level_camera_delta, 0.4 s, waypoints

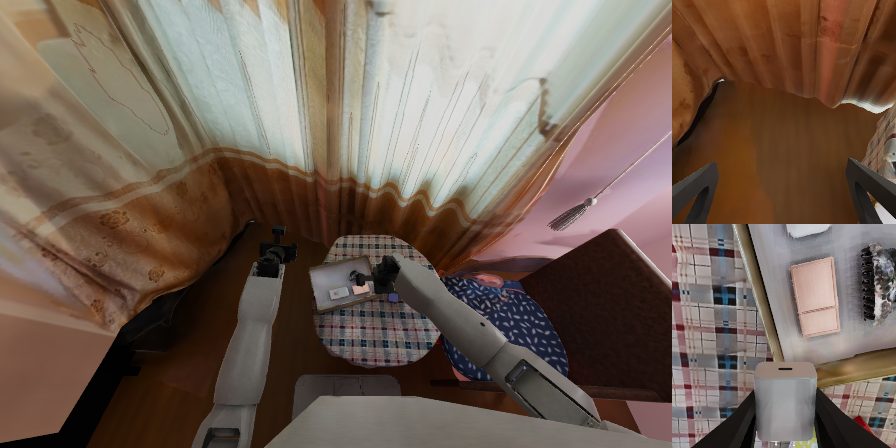R 174 843 307, -9 100 -1, -4 1 100, 37. L -218 731 442, -6 63 77, 99 14 -4, 89. Base. Camera 953, 0 80 60, 100 0 0

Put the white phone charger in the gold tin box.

R366504557499481501496 L500500500 B500500500
